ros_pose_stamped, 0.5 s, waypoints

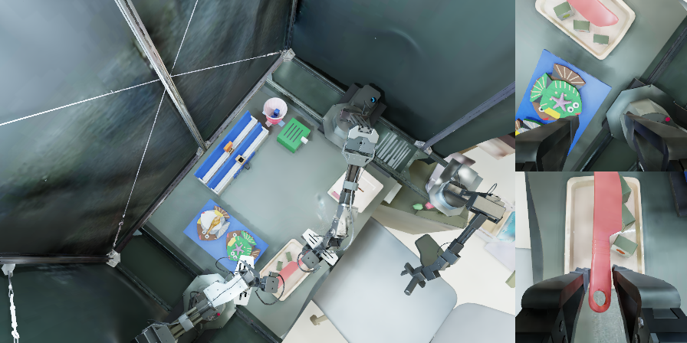R -189 92 106, 9 53 -84, 99 -13 2, 22. L -44 296 232, -1 0 -100, -51 86 0, 52. Camera -40 195 1511, 14 -17 -97, -78 -62 -1
right_pose: {position: {x: -0.1892, y: 0.0924, z: 0.1055}, orientation: {x: -0.720, y: -0.634, z: -0.219, w: 0.176}}
right_gripper: {position: 0.0215}
left_pose: {position: {x: -0.0438, y: 0.2958, z: 0.2322}, orientation: {x: 0.264, y: -0.964, z: 0.000, w: 0.003}}
left_gripper: {position: 0.0516}

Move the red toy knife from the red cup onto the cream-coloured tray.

right_pose: {position: {x: -0.2185, y: 0.1148, z: 0.0665}, orientation: {x: -0.709, y: -0.624, z: -0.236, w: 0.229}}
right_gripper: {position: 0.0058}
left_pose: {position: {x: -0.0438, y: 0.2956, z: 0.2325}, orientation: {x: 0.264, y: -0.964, z: 0.001, w: 0.003}}
left_gripper: {position: 0.0523}
